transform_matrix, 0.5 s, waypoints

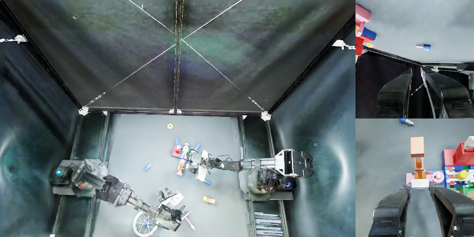R 58 -78 113, 11 73 -68, 97 -22 -7, 23. L -54 54 102, 73 30 -61, -54 80 -25, 13. Camera -202 5 1269, 43 -2 -90, 2 -100 3
right matrix: 0.202 0.973 0.111 0.058 0.652 -0.219 0.726 -0.078 0.731 -0.074 -0.679 0.113; gripper: 0.023
left matrix: -0.417 -0.542 0.729 -0.054 -0.514 0.803 0.303 0.054 -0.750 -0.248 -0.613 0.102; gripper: 0.013

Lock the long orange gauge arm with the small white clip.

right matrix: 0.169 0.975 0.145 0.060 0.681 -0.222 0.698 -0.064 0.712 -0.019 -0.702 0.091; gripper: 0.000
left matrix: -0.418 -0.538 0.732 -0.054 -0.507 0.807 0.303 0.053 -0.754 -0.244 -0.610 0.102
